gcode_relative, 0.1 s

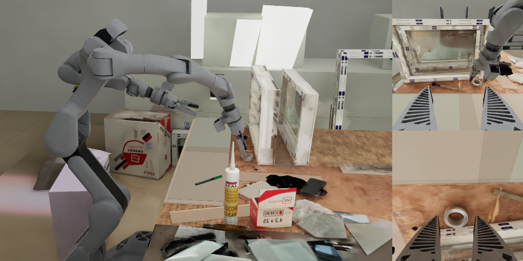R 596 133 38, 34 7 -94, 1 100 7, 81. L 340 257 207, 94 0 -35, 0 -100 -1, 119. Camera 544 -1768 840, -9 93 -34, 100 10 0

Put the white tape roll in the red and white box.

T1 G91 G1 X1.7 Y0.6 Z-1.4 A-0.1 B-0.2 C0.1 S81.8
